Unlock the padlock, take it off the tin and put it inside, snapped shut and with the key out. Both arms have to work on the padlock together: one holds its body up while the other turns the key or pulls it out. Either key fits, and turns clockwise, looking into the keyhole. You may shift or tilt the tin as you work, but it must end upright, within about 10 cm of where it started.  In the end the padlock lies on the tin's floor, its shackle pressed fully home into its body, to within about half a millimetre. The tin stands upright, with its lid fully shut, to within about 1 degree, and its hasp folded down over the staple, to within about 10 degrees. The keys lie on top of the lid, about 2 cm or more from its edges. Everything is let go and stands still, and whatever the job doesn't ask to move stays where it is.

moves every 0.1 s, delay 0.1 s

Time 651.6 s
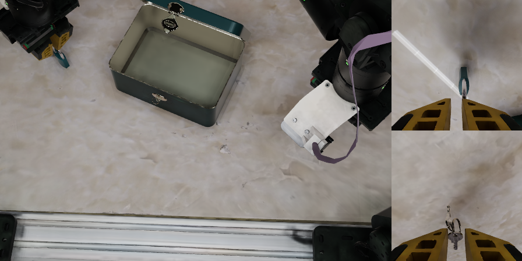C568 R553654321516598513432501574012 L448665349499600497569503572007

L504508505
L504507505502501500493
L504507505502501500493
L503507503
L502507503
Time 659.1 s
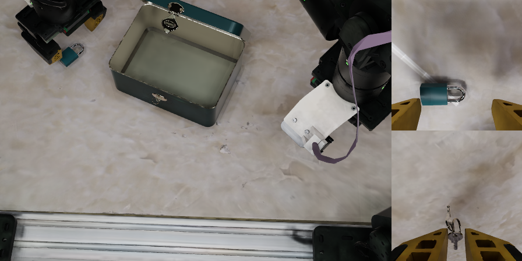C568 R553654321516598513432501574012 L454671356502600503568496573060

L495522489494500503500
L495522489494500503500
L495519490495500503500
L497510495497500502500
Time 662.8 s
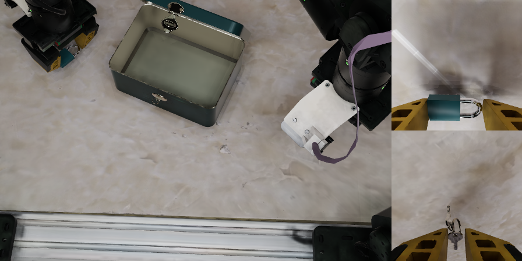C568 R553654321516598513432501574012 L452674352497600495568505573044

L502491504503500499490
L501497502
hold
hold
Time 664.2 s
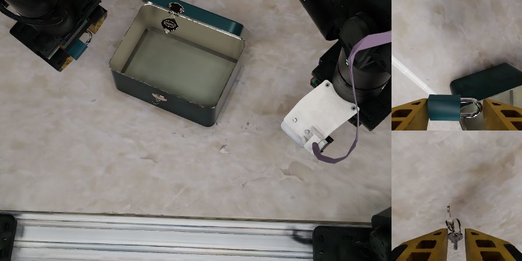C568 R553654321516598513432501574012 L463653343511597520561477576043

L530501513519483488490
L526502518517485489490
L523502519515488490490
L520502519514490491490
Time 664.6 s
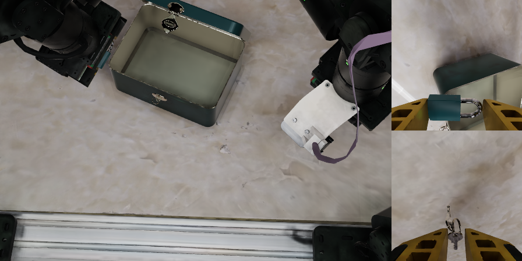C568 R553654321516598513432501574012 L470653342515593534550463578043

L517503517512492492490
L515504515510493493490
L515505514509494494490
L515506513509494495490
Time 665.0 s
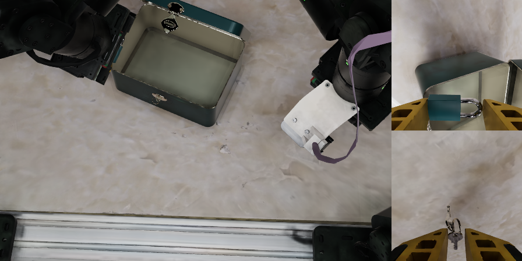C568 R553654321516598513432501574012 L474653344517589543543454578043

L515509512508495495490
L512511510507496497490
L508512509505497498490
L506511508504497498490
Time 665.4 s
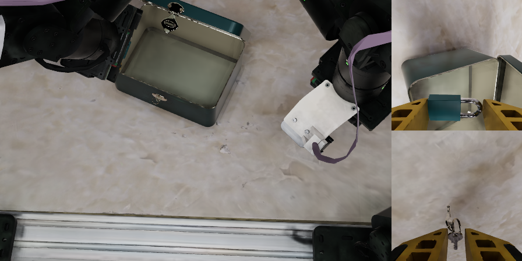C568 R553654321516598513432501574012 L477652345519586548539449577043

L505511508503498499490
L505511507503498499490
L505511507502498499490
L505509506
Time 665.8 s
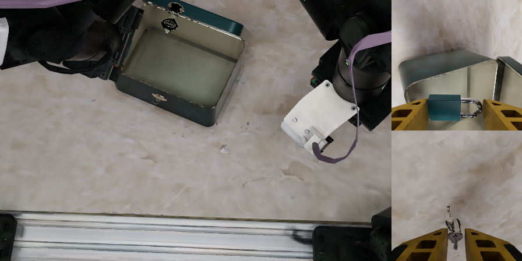C568 R553654321516598513432501574012 L477653346518585549538448577043

L505503505502499498490
L505499504503500498490
L503498503
L502499501
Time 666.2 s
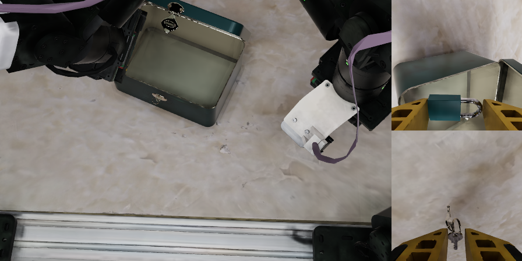C568 R553654321516598513432501574012 L478655347519584550536446576043

hold
hold
hold
L503501504502501498490
L508502508505502495490
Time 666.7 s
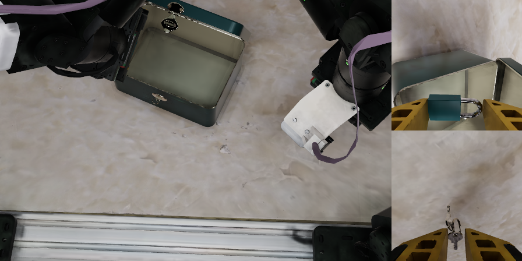C568 R553654321516598513432501574012 L478655348519584551536445576043

L511505512507502493490
L514506515508503493490
L516505516507503493490
L517505516506504493490
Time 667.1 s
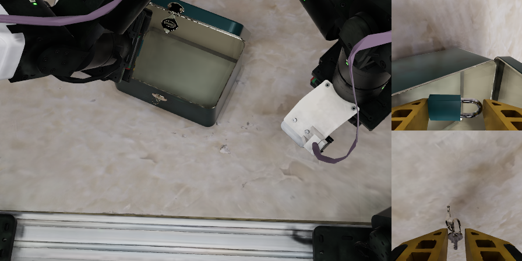C568 R553654321516598513432501574012 L481657350524580555533440573043

L514508514503501495490
L514509513502498495490
L513510511500496496490
L513509511499495496490
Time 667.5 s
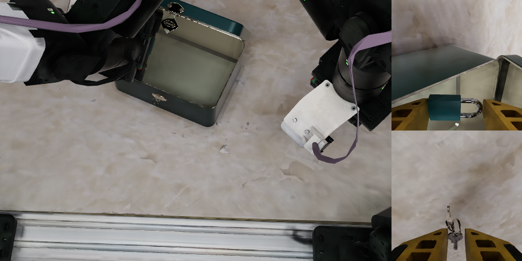C568 R553654321516598513432501574012 L484662353526578557532437571043

L513507509497498499490
L515505507496501502490
L516500507495504503490
L513501503493505505490
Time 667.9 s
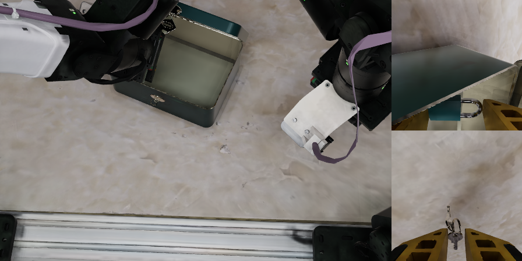C568 R553654321516598513432501574012 L487666355524580555530440574043

L505505498490505508490
L499509494488505509490
L495510493486505510490
L492510492485505510490
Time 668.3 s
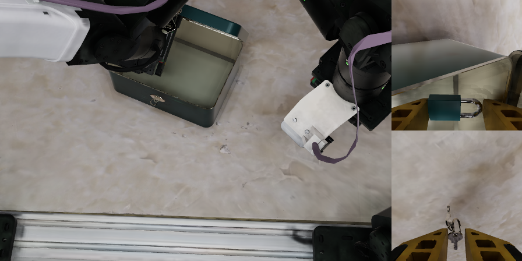C568 R553654321516598513432501574012 L490667356520583551535445576043

L494507493488505508490
L491507493488505507490
L490508493487505508490
L492506495489504507490
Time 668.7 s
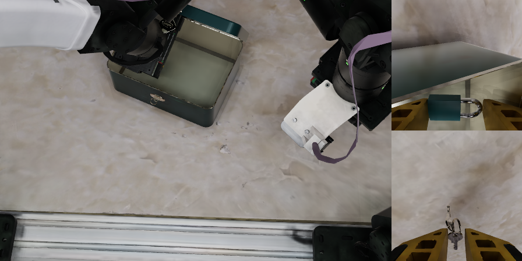C568 R553654321516598513432501574012 L488669355515588544540454579043

L493506494488505507490
L492507493487506507490
L493506493489505506490
L494504494491504504490
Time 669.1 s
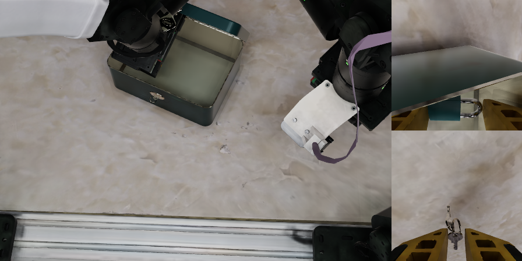C568 R553654321516598513432501574012 L488671355511592538545461580043

L495502493493503502490
L496501494493503502490
L496501495494502502490
L496501495494502501490
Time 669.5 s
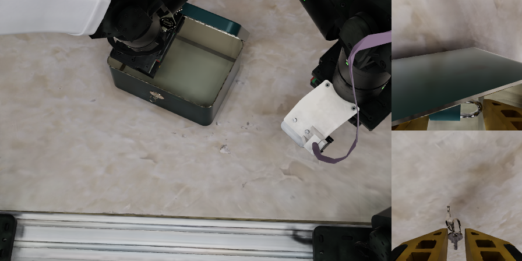C568 R553654321516598513432501574012 L487671355510593536547463581043

L497501496495502501490
L498501497496501501490
L500500498
hold
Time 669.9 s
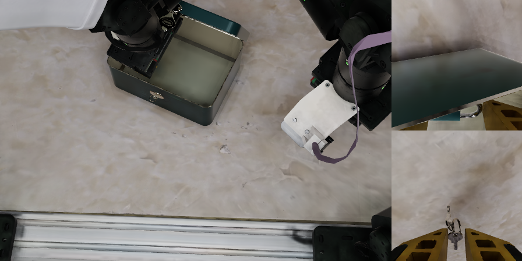C568 R553654321516598513432501574012 L486671354509594532548467581043

hold
hold
hold
L500501501500500500514
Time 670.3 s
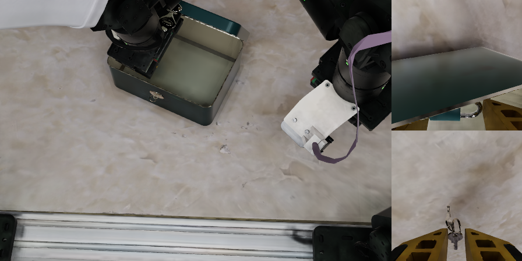C568 R553654321516598513432501574012 L486671354509595531548468582043

hold
L500501501500500500505
L500501501500500500494
L500501501500500500495
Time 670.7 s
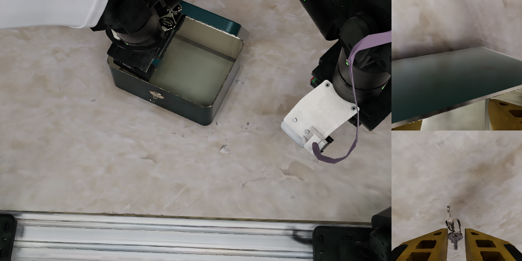C568 R553654321516598513432501574012 L486671354509595531548468582052

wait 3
L503497502504498497500
L505493503508496494500
L508491503512495490484
L509488502515495488484
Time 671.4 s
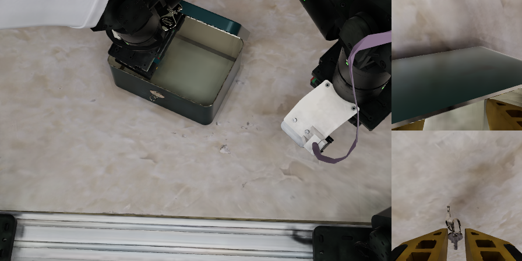C568 R553654321516598513432501574012 L487672354511594532547466581046

L509482502517495487491
L512475505519495485500
L510468508520493483500
L506465509520491483500
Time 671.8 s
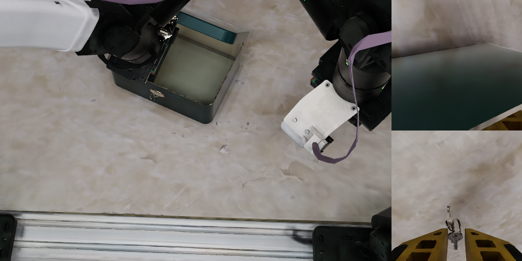C568 R553654321516598513432501574012 L487673353517590540542457579035

L500462508519492484500
L496460506517493486500
L494459502515498490500
L494459499513503493500
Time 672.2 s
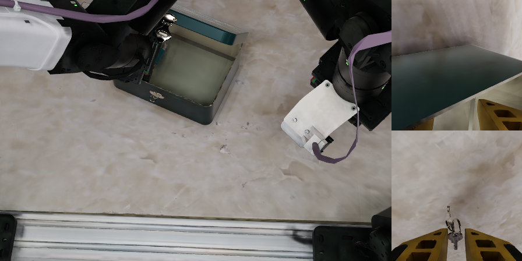C568 R553654321516598513432501574012 L485667353523583550534445576035

L491463494508502497500
L488468488504501501500
L484475484499499505500
L482477482496497507500
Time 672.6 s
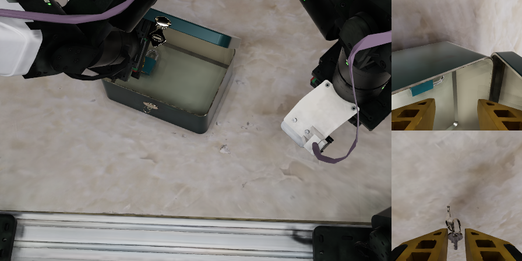C568 R553654321516598513432501574012 L482661351525582552535443574035

L486471485499504509500
L491464487502511510500
L494460487505518511500
L496458487506523511500
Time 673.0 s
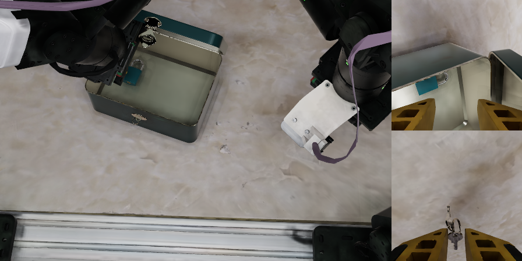C568 R553654321516598513432501574012 L477658346516588545545453576035

L498458487506525511500
L499458487506526511500
L502459487506527510500
L504459486505527509500
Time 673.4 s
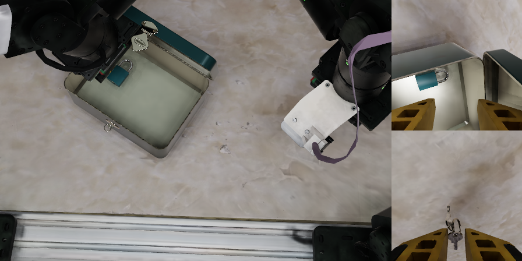C568 R553654321516598513432501574012 L475651343513590541567461563035

L508459488505528509500
L511458490505528509500
L514460492504528508500
L516465493503528509500
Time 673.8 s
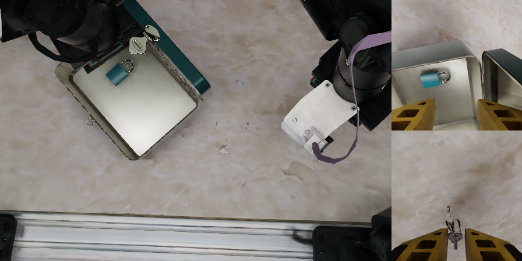C568 R553654321516598513432501574012 L477643340513591539585470542035

L517471494502528510500
L518476493501528511500
L519477494501528511500
L520477496502529510500
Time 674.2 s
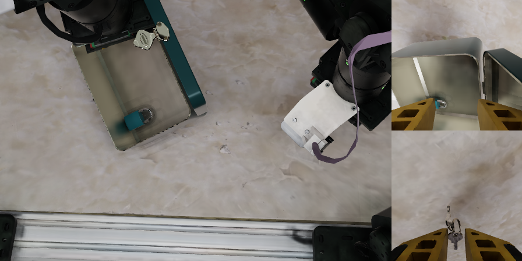C568 R553654321516598513432501574012 L481636340512593535596480519035

L520481498501529509500
L519486500501529509500
L517490501501527508500
L516492501501525506500
